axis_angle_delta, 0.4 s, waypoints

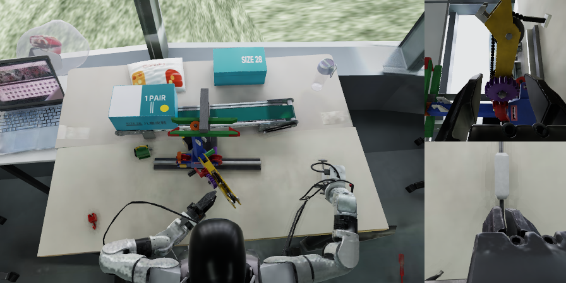R 286 -379 36, 48 -7 -87, -14 -99 1, 5. L 249 11 105, 71 -71 1, 2 0 -100, 46. Camera -30 8 1063, 45 0 -90, -3 -100 -2

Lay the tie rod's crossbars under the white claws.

right position: 0.1 5.8 3.4; rotation: 0.05 -0.70 0.71 16.1; gripper: 0.0
left position: -0.5 0.9 2.0; rotation: -0.86 0.46 -0.22 19.0; gripper: 4.6
